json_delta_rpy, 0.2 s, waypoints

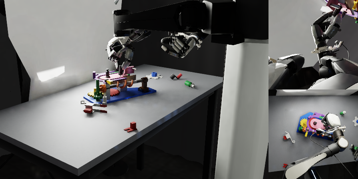R 381 -181 232, 75 66 7, -58 71 -40, 30, tips -12 -100 80, -12 -44 85, -23 -74 14, -41 -74 7, -58 -73 -5. L 505 -7 127, -9 2 -100, 99 5 -9, 19, tips 14 -93 77, 13 -48 77, 18 -72 14, 35 -73 4, 53 -71 -3. Camera -527 1046 492, 64 -71 -31, -74 -67 0

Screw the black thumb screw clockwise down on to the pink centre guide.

{"right": {"position": {"x": 0.0, "y": 0.1, "z": 0.0}, "grip": 0.37, "thumb": {"thumb_x": -0.1, "thumb_y": 0.9, "thumb_z": -0.1}, "index": {"index_x": -0.1, "index_y": -0.7, "index_z": -0.2}}, "left": {"position": {"x": -0.6, "y": 1.3, "z": -4.6}, "rotation": {"roll": -0.6, "pitch": 0.2, "yaw": -5.7}, "grip": 0.00, "thumb": {"thumb_x": -0.1, "thumb_y": -0.3, "thumb_z": 0.1}, "middle": {"middle_x": 0.0, "middle_y": 0.0, "middle_z": 0.1}, "ring": {"ring_x": 0.0, "ring_y": 0.0, "ring_z": -0.1}}}
